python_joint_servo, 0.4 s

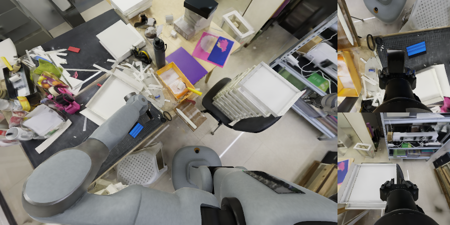R joints 64 13 -108 117 151 -1 77, 449 -474 220, 36 -40 -85, -74 -67 0, 24. L joints 106 25 -30 -101 23 -19 37, 416 494 72, 18 11 -98, -54 84 0, 79. Camera 200 311 872, 25 0 -97, 1 -100 0
right.servo_j([1.117, 0.228, -1.886, 2.045, 2.631, -0.021, 1.340])
right.gripper.move(0.024)
left.servo_j([1.845, 0.440, -0.519, -1.770, 0.396, -0.333, 0.650])
left.gripper.move(0.079)

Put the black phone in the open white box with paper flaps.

right.gripper.move(0.026)
left.servo_j([1.868, 0.447, -0.537, -1.721, 0.365, -0.347, 0.650])
left.gripper.move(0.038)
